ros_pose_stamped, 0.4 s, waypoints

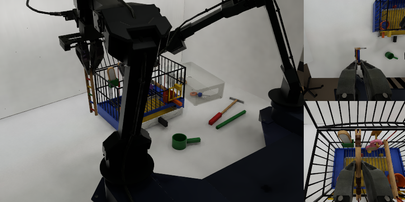R 435 34 164, 68 2 -73, 3 -100 0, 11. L 266 253 313, 14 0 -99, -1 -100 0, 6. Camera -485 553 668, 72 -48 -50, -56 -83 0
right_pose: {position: {x: 0.4352, y: 0.0336, z: 0.1637}, orientation: {x: -0.931, y: -0.016, z: -0.365, w: 0.004}}
right_gripper: {position: 0.0111}
left_pose: {position: {x: 0.2660, y: 0.2526, z: 0.3134}, orientation: {x: -0.997, y: 0.006, z: -0.072, w: 0.000}}
left_gripper: {position: 0.0060}

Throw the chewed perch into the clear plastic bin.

right_pose: {position: {x: 0.4450, y: 0.0369, z: 0.1827}, orientation: {x: -0.918, y: -0.010, z: -0.396, w: 0.007}}
right_gripper: {position: 0.0000}
left_pose: {position: {x: 0.2660, y: 0.2524, z: 0.3133}, orientation: {x: -0.997, y: 0.006, z: -0.073, w: 0.000}}
left_gripper: {position: 0.0000}
